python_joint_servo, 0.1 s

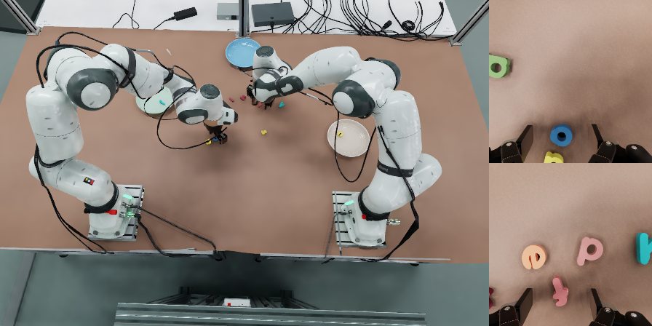R joints 33 42 8 -97 -10 139 77, 511 -90 12, 0 -1 -100, -50 -86 0, 69. L joints -20 28 -29 -130 28 151 -26, 321 114 13, 0 0 -100, -73 -69 0, 69. Camera -290 -19 1198, 38 0 -93, 2 -100 1
right.servo_j([0.581, 0.730, 0.138, -1.691, -0.168, 2.421, 1.335])
right.gripper.move(0.069)
left.servo_j([-0.341, 0.491, -0.511, -2.270, 0.492, 2.634, -0.447])
left.gripper.move(0.069)

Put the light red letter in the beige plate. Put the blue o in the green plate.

right.servo_j([0.569, 0.734, 0.147, -1.686, -0.159, 2.418, 1.322])
right.gripper.move(0.026)
left.servo_j([-0.336, 0.475, -0.513, -2.298, 0.490, 2.646, -0.448])
left.gripper.move(0.030)
